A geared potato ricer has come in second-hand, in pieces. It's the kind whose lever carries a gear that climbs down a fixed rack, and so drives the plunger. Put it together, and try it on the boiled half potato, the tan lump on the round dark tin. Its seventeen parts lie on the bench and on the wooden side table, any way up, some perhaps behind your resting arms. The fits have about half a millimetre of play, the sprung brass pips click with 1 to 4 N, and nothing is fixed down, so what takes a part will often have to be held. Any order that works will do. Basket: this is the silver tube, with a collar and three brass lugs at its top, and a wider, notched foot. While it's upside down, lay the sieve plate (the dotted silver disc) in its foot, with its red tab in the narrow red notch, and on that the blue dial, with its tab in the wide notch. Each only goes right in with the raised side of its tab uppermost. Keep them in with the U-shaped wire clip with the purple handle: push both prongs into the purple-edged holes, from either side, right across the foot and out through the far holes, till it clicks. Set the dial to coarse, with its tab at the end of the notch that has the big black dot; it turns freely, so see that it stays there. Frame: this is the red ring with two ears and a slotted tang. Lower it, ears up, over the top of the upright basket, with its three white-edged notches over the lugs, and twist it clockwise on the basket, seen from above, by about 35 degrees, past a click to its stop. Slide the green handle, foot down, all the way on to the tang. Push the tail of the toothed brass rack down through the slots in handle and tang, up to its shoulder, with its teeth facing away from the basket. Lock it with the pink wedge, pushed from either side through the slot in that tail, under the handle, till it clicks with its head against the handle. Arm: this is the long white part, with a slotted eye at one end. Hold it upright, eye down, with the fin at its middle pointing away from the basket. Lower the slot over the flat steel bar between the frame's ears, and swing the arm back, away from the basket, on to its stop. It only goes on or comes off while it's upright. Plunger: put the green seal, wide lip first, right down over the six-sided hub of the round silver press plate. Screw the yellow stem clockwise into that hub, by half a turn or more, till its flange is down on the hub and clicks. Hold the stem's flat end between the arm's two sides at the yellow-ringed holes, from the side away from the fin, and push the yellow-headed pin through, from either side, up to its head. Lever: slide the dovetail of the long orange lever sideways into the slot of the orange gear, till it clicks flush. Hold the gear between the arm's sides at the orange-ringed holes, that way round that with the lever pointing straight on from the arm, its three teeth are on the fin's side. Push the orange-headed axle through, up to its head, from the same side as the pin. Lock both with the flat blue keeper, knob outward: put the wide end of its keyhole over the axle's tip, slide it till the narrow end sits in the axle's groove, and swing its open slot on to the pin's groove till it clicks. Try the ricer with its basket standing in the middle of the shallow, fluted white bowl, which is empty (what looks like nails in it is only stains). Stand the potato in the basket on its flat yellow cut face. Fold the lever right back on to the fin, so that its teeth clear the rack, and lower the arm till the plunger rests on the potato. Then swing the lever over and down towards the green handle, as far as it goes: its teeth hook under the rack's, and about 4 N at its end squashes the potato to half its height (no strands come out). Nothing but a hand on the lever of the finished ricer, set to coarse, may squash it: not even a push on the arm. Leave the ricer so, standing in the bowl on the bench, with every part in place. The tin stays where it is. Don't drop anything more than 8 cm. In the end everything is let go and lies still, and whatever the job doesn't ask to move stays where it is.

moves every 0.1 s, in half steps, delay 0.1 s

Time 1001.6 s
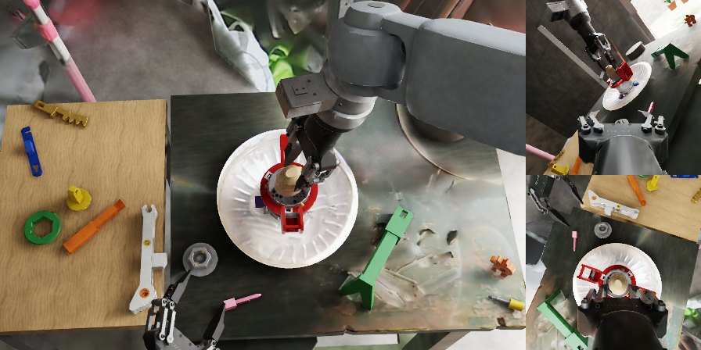C564 R510717351474596494467497594040e592609303 L480723313537525589558568456076e378650250

R498532500e502536504
R500528502e506538503
R496522498
R498510500
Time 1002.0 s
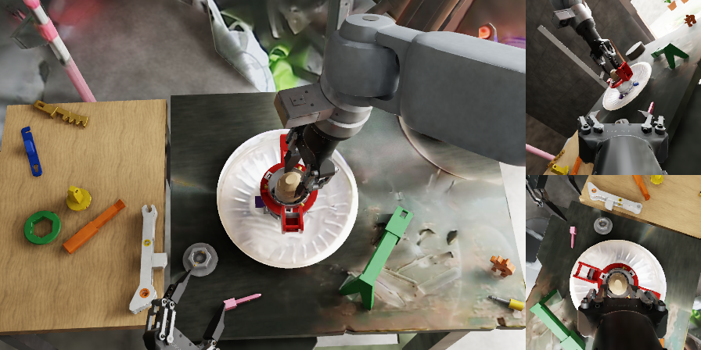C564 R510723351475597494467497594040e592614304 L480723313537525589558568456076e378650250

R498508502
R498510502
R498514500
R498514500e506524499
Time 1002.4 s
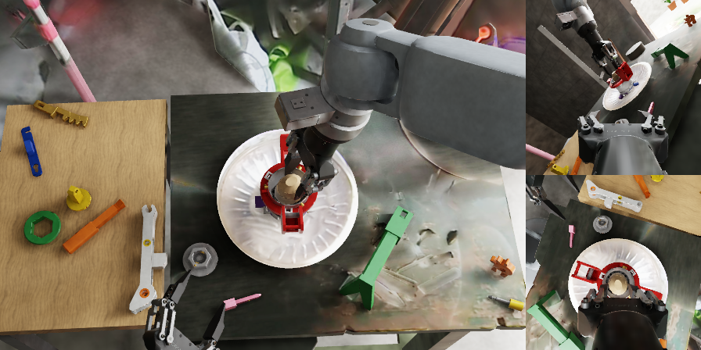C564 R510725351475597494467497594040e592616304 L480723313537525589558568456076e378650250

R498514502e506526499
R496508498
hold
hold
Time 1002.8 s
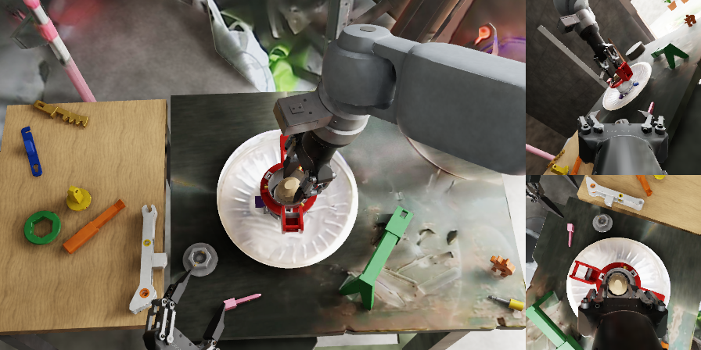C564 R509727351475597494467497594040e592619304 L480723313537525589558568456076e378650250

hold
hold
R500500502500500500514
hold
hold
